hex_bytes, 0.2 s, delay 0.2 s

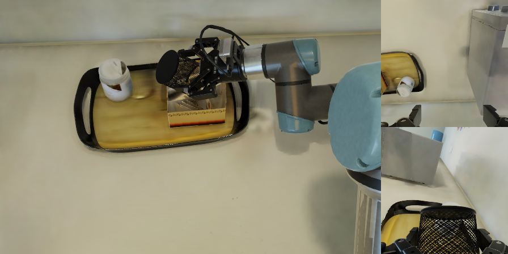R -47 701 593, -91 36 19, 10 -26 96, 85. L -458 431 378, 1 88 48, -100 0 2, 88. Camera 855, -2 85 53, 100 2 0

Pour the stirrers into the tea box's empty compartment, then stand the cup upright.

85F7FA8467FD7FE7F07A8800800800800800800000
